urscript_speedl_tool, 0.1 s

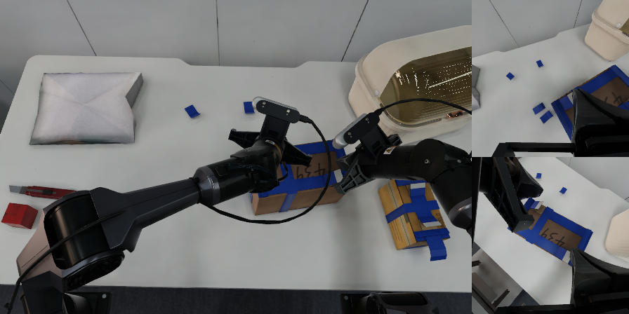R 235 628 290, -31 87 38, 77 -1 64, 0. L 93 635 347, 22 74 64, 94 2 -34, 0. Camera 845, 1 90 43, 100 -2 0

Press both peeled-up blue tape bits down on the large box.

speedl(in_tool([0.000, 0.000, 0.000, 0.00, 0.00, 0.00]), a=5) # right
rq_move(255) # right
speedl(in_tool([-0.004, 0.000, 0.006, 0.00, 0.00, 0.00]), a=5) # left
rq_move(255) # left
